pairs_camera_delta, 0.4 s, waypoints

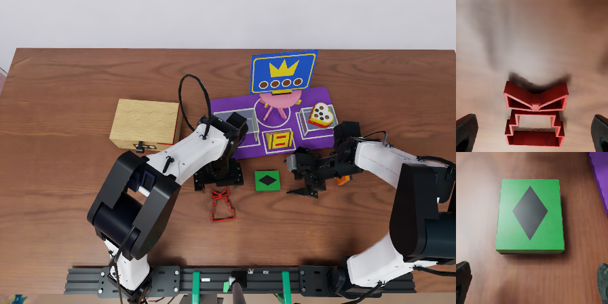R 177 71 773, -72 25 65, -1 -94 35, 88. L -26 98 759, 1 58 81, 99 -11 7, 80. Camera 793, 1 -35 -94

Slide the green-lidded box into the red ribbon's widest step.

R: position x=-29 y=+12 z=+21 rotation rx=-0.3 ry=+0.4 rz=-0.9 grip=-1 | L: position x=+1 y=+18 z=+30 rotation rx=+0.1 ry=+0.0 rz=+0.1 grip=+1
